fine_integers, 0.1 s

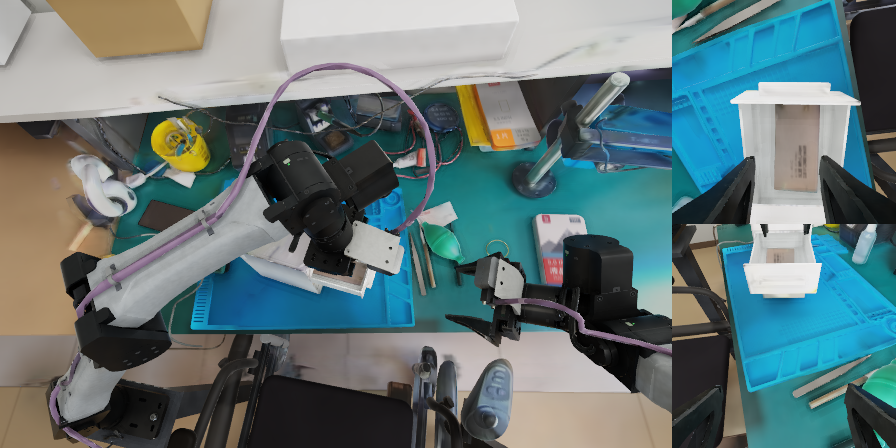R 277 -171 129, 11 87 -48, 99 -13 -1, 76. L 306 15 159, 0 -15 -99, -99 12 -2, 41. Camera 141 -45 698, 37 15 -92, 17 -98 -9
27710,-17124,12923,-16864,-14696,-9897,7566,30563,1483,15869,20062,-22766,1755,4091

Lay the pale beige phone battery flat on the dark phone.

27710,-17125,12923,-16847,-14682,-9909,7564,30052,1076,14186,20109,-22837,1346,4008
